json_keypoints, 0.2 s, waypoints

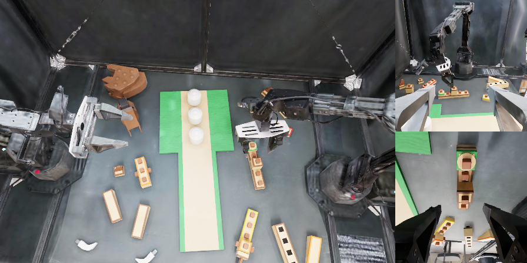R 62 -191 90, -25 -4 -97, 22 -98 -2, 63. L 10 170 292, 2 -100 -1, -100 -3 4, 63. Camera -260 -17 867, 44 2 -90, 8 -100 1
{"right": {"points": [91.9, -186.5, 205.6, 52.6, -151.0, 90.3, 70.5, -231.6, 88.9]}, "left": {"points": [7.3, 290.2, 292.8, -31.0, 169.2, 293.7, 51.5, 171.3, 290.3]}}

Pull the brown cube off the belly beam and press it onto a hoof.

{"right": {"points": [88.8, -189.8, 192.5, 49.1, -156.8, 76.6, 67.0, -237.4, 77.0]}, "left": {"points": [7.3, 290.1, 293.2, -31.0, 169.2, 294.3, 51.5, 171.2, 290.8]}}
